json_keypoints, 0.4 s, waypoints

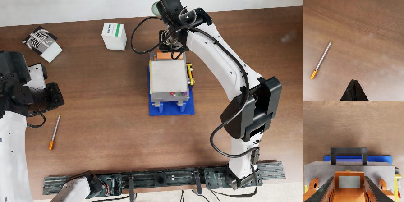R 471 -59 180, 39 5 -92, -6 -100 -7, 29. L 269 324 238, 33 10 -94, 30 -95 0, 0. Camera 61 30 791, 31 -1 -95, -7 -100 -1
{"right": {"points": [423.8, -64.1, 290.4, 472.3, -34.2, 181.9, 469.5, -83.3, 178.4]}, "left": {"points": [230.1, 311.7, 350.9, 272.2, 314.2, 238.2, 266.2, 333.3, 238.1]}}

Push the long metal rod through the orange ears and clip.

{"right": {"points": [422.0, -57.7, 291.4, 468.6, -39.5, 181.9, 467.8, -59.4, 180.1]}, "left": {"points": [230.4, 311.8, 350.9, 272.5, 314.3, 238.2, 266.5, 333.4, 238.1]}}
